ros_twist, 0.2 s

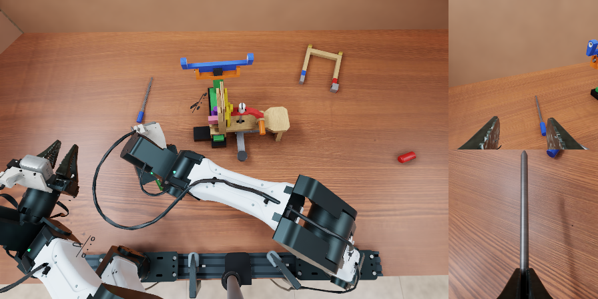R 262 223 102, 37 50 -78, 43 -84 -33, 6. L 249 363 235, 97 -24 -8, -25 -96 -10, 35. Camera 62 30 787, 31 0 -95, -1 -100 0

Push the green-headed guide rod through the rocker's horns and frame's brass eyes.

right_twist: {linear: {x: 0.066, y: -0.025, z: 0.080}, angular: {x: 0.27, y: 0.36, z: -0.56}}
right_gripper: {position: 0.000}
left_twist: {linear: {x: 0.031, y: -0.090, z: 0.092}, angular: {x: 0.50, y: -0.06, z: -0.46}}
left_gripper: {position: 0.036}
